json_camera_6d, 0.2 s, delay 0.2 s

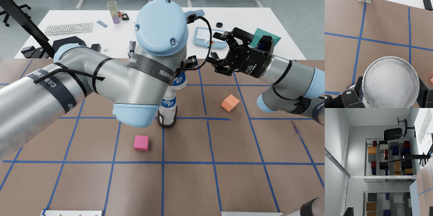R 154 -200 467, -86 -44 25, 0 50 87, 87. L 44 -131 507, 16 -6 99, 97 -17 -16, 62. Camera 734, 0 -49 -87
{"right": {"position": [0.154, -0.200, 0.467], "rotation": [0.502, -0.748, 0.435, -0.003, 0.501, 0.865], "gripper": 0.087}, "left": {"position": [0.044, -0.131, 0.507], "rotation": [-0.176, -0.984, -0.037, 0.972, -0.168, -0.164], "gripper": 0.062}}

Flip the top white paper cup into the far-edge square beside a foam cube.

{"right": {"position": [0.154, -0.200, 0.467], "rotation": [0.502, -0.747, 0.436, -0.004, 0.502, 0.865], "gripper": 0.087}, "left": {"position": [0.080, -0.207, 0.524], "rotation": [-0.546, -0.835, 0.065, 0.671, -0.483, -0.562], "gripper": 0.062}}
